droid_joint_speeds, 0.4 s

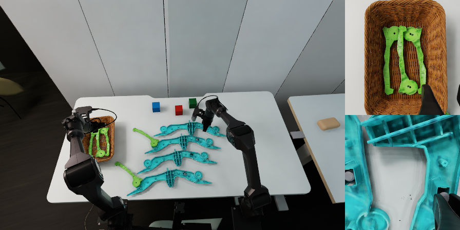R joints 12 139 -112 0 64 -53, 471 -177 37, 2 4 -100, 92 -38 0, 9. L joints 25 94 -74 -11 53 23, 373 437 233, 37 3 -93, 9 -100 0, 31. Camera -147 49 1095, 56 -2 -83, -6 -100 -2

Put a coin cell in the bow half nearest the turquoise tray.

[0.00, 0.00, 0.00, 0.00, 0.00, 0.00, 1.00, 0.00, 0.00, 0.00, 0.00, 0.00, 0.00, 0.68]
